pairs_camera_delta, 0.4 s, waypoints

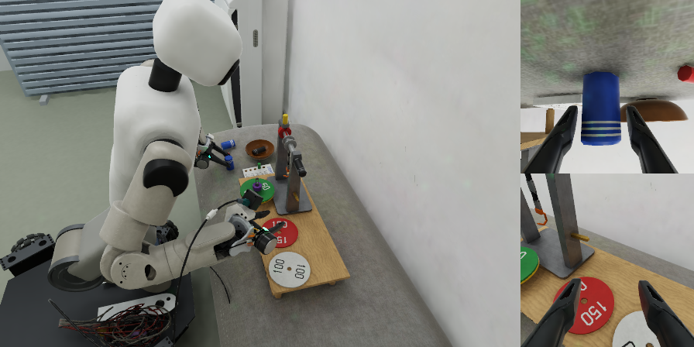R 29 103 830, 69 -23 69, 69 47 -54, 46. L -114 -44 1270, 77 49 42, 4 -69 72, 40. Camera 827, 0 -75 -66

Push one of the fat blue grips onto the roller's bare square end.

R: position x=+0 y=+0 z=+0 rotation rx=+0.0 ry=+0.0 rz=+0.0 | L: position x=+4 y=+2 z=+2 rotation rx=+0.5 ry=+1.5 rz=+1.3 grip=+1
